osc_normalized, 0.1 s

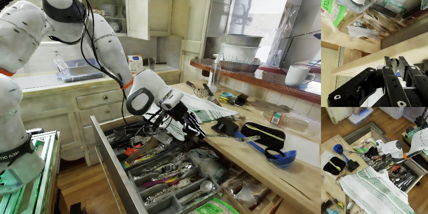R 661 -207 33, 56 -54 -63, 69 72 -1, 18. Camera 273 -598 417, 40 80 -45, 90 -43 4

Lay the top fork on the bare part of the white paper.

[0.001, 0.001, 0.003, 0.000, 0.000, 0.000, 0.99]
